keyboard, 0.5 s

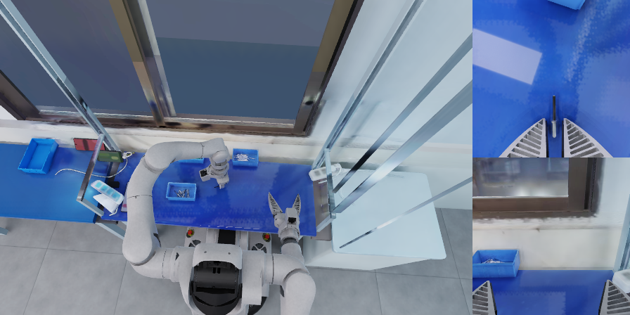R 234 1219 438, 3 39 92, 100 2 -4, 119. L -61 1400 563, 0 100 0, -29 0 96, 16. Camera 1415, 1 89 46, 100 -1 0

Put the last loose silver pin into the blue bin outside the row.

L> r1 w2 e1 x16
